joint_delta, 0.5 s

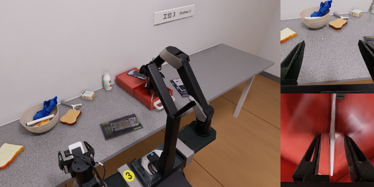R joints 9 123 -79 34 -7 57, 380 -290 29, 11 -10 -99, -74 -67 -1, 36. L joints 0 0 -1 0 -4 3, 127 318 187, 99 -7 -9, -7 -100 -5, 95. Camera -393 373 800, 65 -47 -60, -59 -81 0

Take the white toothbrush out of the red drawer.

R500510506488500502464
